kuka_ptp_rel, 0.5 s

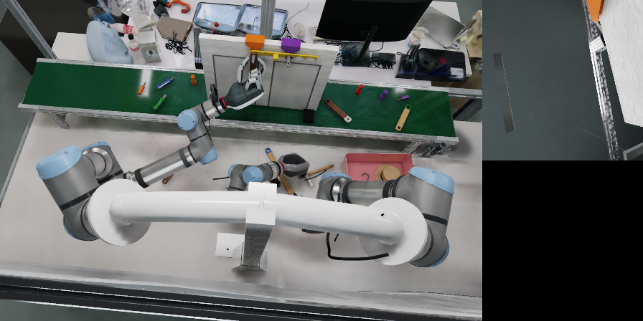R joints 18 -19 47 63 -60 -2, 445 -184 39, 22 13 -97, 49 -87 0, 37, tips -35 103 202, -33 156 203, -24 122 123, -46 121 109, -64 115 91. L joints -45 -130 -102 -7 90 256, 685 38 565, 81 -3 59, -2 -100 -2, 25, tips 40 109 195, 37 149 196, 26 121 119, 47 120 105, 66 113 87. Camera -203 24 1623, 40 3 -92, 8 -100 0

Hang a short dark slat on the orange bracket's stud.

R: GRIP(44.4)
L: PTP_REL {A1 -0.08, A2 -0.10, A3 0.19, A4 -0.16, A5 0.08, A6 -0.06}
L: GRIP(0.0)
